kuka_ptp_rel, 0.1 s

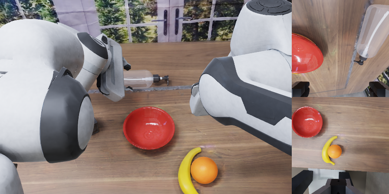R joints 4 -23 8 -145 2 121 53, 399 -164 316, -1 -2 -100, 4 -100 2, 0. L joints -8 35 0 -99 -59 132 -9, 677 73 163, 13 -66 -74, 99 4 14, 76. Camera 2 52 869, 64 -3 -76, -5 -100 0

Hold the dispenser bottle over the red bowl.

L: PTP_REL {A1 -2.83, A2 0.89, A3 1.87, A4 1.14, A5 3.77, A6 2.14, A7 -4.27}
L: GRIP(78.0)
